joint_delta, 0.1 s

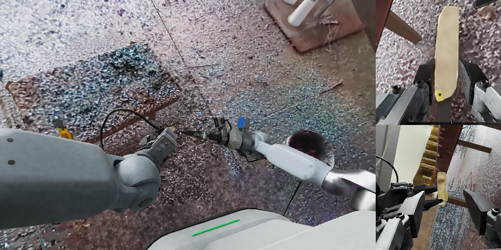R joints -58 62 -13 61 76 -17 -63, 359 13 209, 33 94 11, 32 0 -95, 47. L joints 149 52 -57 -123 -85 3 -41, 351 105 218, 45 -29 -85, -78 -59 -21, 26. Camera 191 161 864, 28 -23 -93, -26 -95 16

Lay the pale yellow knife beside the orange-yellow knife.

R511528498512505491543499 L500500500500500500500474
